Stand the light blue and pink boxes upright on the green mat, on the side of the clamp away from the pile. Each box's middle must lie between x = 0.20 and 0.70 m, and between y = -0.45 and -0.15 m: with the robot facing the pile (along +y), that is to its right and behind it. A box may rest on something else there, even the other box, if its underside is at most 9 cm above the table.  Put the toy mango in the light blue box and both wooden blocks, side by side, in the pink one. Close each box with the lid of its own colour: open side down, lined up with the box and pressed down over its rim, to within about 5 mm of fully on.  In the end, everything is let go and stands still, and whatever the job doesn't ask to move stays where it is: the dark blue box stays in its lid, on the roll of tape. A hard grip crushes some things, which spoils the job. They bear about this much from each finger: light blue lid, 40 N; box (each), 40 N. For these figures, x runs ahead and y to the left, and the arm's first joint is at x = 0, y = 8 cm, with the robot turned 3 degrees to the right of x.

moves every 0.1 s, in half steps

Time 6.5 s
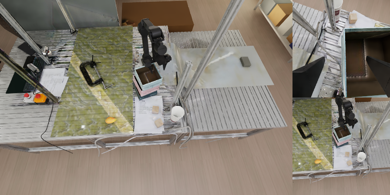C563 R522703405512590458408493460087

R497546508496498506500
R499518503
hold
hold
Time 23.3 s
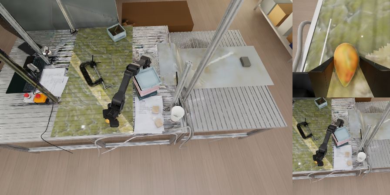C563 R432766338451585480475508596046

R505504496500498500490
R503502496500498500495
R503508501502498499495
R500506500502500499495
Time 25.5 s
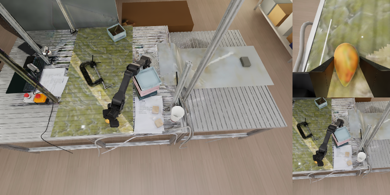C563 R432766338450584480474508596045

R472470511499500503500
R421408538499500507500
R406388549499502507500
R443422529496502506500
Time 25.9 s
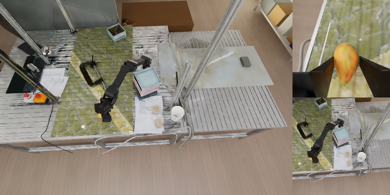C563 R419752344447583480475507596045

R489476505
R507504497
R502496499
R498494501
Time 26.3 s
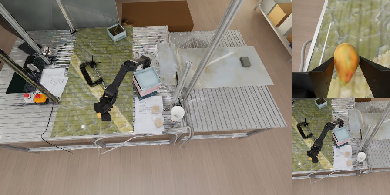C563 R419752344448583480474507596045

R500496500
hold
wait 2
R494500505
R476498516502502499500
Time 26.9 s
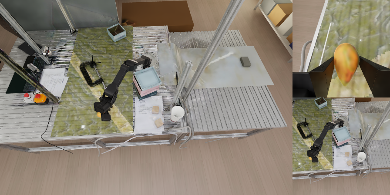C563 R418751345447583480474507596045

R453500536504508498500
R429498556504512498500
R412500575504514498500
R397500596505516497500
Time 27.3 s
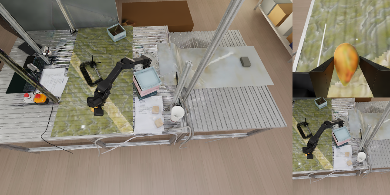C563 R404751357447584487483505598045

R384498618506520495500
R379496640506522495500
R378496663505524493500
R384500684505526493500
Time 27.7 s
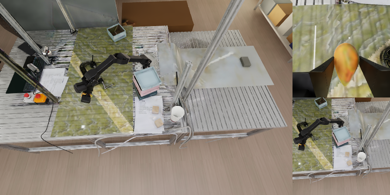C563 R380750387450586498499502600045

R392496705505528493500
R405498723505530491500
R422496739503532492500
R442494750502532490500
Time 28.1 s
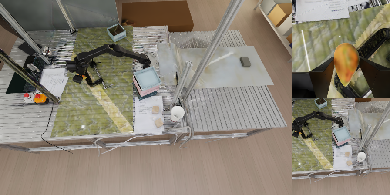C563 R362750433456589511521499598045

R464494759502532490500
R488492761500532491500
R513496762498532492500
R537494753498532492500
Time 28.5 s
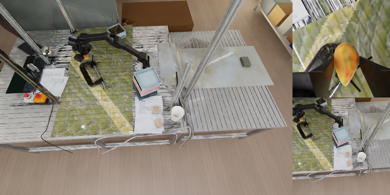C563 R361748485466592519543497590045

R560494746498532492500
R579492730497530493500
R595492716496528495500
R606492698496528495500
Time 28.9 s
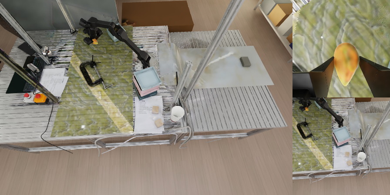C563 R378747531474594523561497579045

R616494677496528495500
R620494653496524497500
R619496633496522500500
R614496612496520500500
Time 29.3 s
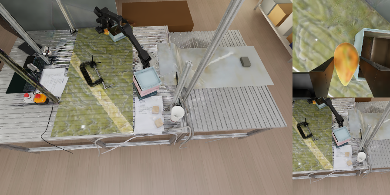C563 R402746561480595524574498568045

R601496591497518499500
R587496571497514499500
R572496554497512499500
R554496538497508499500
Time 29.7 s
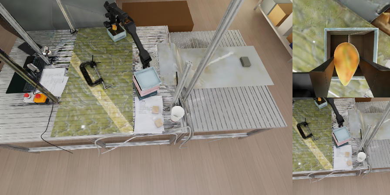C563 R419744575483595524580499560045

R532498520
R511500508
hold
hold
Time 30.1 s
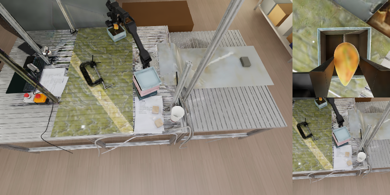C563 R422744576484596524581499559045

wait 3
R497546504496502497500
R495632504488500493500
R499658498486500489500
R503594496492500493500
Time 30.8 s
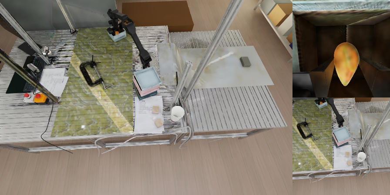C563 R422766576488598517581500559046

R500520500
R491496504
R495502503
hold
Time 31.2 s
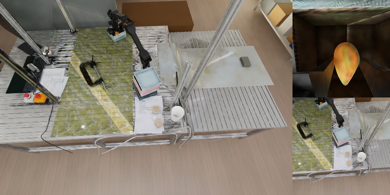C563 R421766576488598517581500559046

hold
R501500497498500501521
R501500497498500501521
R500502500500500500513
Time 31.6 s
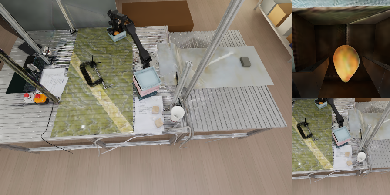C563 R422767576488598517581500559068

hold
hold
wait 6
R499450503506500504500
R499356503518500514500
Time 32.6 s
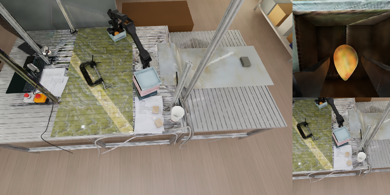C563 R422761576486597519581500559066

R501330497521500516500
R503398496513500509500
R503478496
R500506500
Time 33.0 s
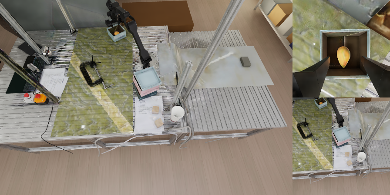C563 R421743576481594527581500559066

R500502500
hold
hold
hold
